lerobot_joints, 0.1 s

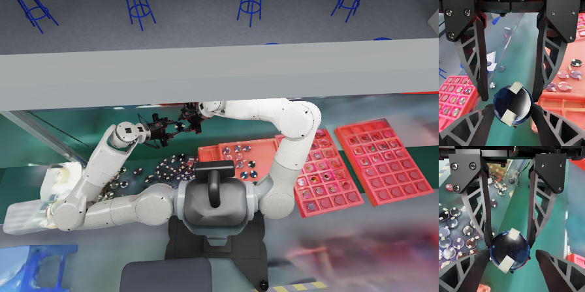R joints 56 -75 -43 -102 92 3 33, 367 133 396, 7 66 -75, 89 29 34, 52. L joints 141 -8 -158 -130 -53 29 -48, 358 162 391, 44 -70 -57, -89 -29 -34, 38. Camera -195 0 1253, 46 -3 -89, -6 -100 0
{"right_j1.pos": 56.4, "right_j2.pos": -75.5, "right_j3.pos": -43.0, "right_j4.pos": -102.2, "right_j5.pos": 92.2, "right_j6.pos": 2.8, "right_j7.pos": 33.2, "right_grip.pos": 63, "left_j1.pos": 141.4, "left_j2.pos": -8.1, "left_j3.pos": -158.4, "left_j4.pos": -130.3, "left_j5.pos": -53.5, "left_j6.pos": 29.4, "left_j7.pos": -47.8, "left_grip.pos": 46}

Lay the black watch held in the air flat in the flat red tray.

{"right_j1.pos": 56.4, "right_j2.pos": -75.5, "right_j3.pos": -43.0, "right_j4.pos": -102.2, "right_j5.pos": 92.2, "right_j6.pos": 2.8, "right_j7.pos": 33.2, "right_grip.pos": 59, "left_j1.pos": 141.3, "left_j2.pos": -8.2, "left_j3.pos": -158.5, "left_j4.pos": -130.4, "left_j5.pos": -53.6, "left_j6.pos": 29.6, "left_j7.pos": -47.6, "left_grip.pos": 0}
